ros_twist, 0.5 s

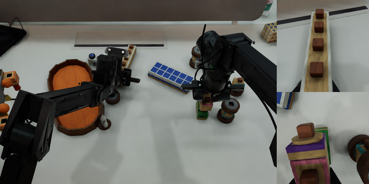R 439 -192 83, 13 -1 -99, -6 -100 0, 31. L 620 71 21, 84 -24 -49, -27 -96 1, 31. Camera -1 3 698, 61 1 -79, 0 -100 -2

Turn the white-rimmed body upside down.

right_twist: {linear: {x: 0.011, y: 0.002, z: -0.037}, angular: {x: 0.01, y: 0.01, z: -0.03}}
right_gripper: {position: 0.019}
left_twist: {linear: {x: 0.000, y: 0.000, z: 0.000}, angular: {x: 0.00, y: 0.00, z: 0.00}}
left_gripper: {position: 0.019}
